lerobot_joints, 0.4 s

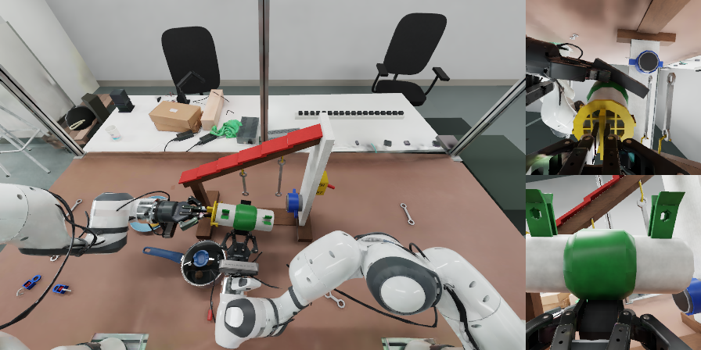R joints 40 65 48 -97 -139 60 144, 403 82 205, 99 -7 15, -4 -97 -22, 40. L joints -23 7 16 -143 -97 93 -34, 416 195 290, -2 -100 -4, 100 -2 -7, 7. Camera 69 1 930, 63 0 -78, 0 -100 0
{"right_j1.pos": 40.1, "right_j2.pos": 64.6, "right_j3.pos": 47.8, "right_j4.pos": -96.5, "right_j5.pos": -138.6, "right_j6.pos": 60.5, "right_j7.pos": 144.4, "right_grip.pos": 47, "left_j1.pos": -23.2, "left_j2.pos": 6.5, "left_j3.pos": 15.7, "left_j4.pos": -143.1, "left_j5.pos": -96.6, "left_j6.pos": 93.2, "left_j7.pos": -34.3, "left_grip.pos": 8}

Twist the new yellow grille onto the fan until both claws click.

{"right_j1.pos": 40.3, "right_j2.pos": 64.5, "right_j3.pos": 47.6, "right_j4.pos": -96.6, "right_j5.pos": -138.4, "right_j6.pos": 60.6, "right_j7.pos": 144.5, "right_grip.pos": 1, "left_j1.pos": -23.8, "left_j2.pos": 6.9, "left_j3.pos": 15.0, "left_j4.pos": -142.8, "left_j5.pos": -97.6, "left_j6.pos": 94.0, "left_j7.pos": -34.1, "left_grip.pos": 0}
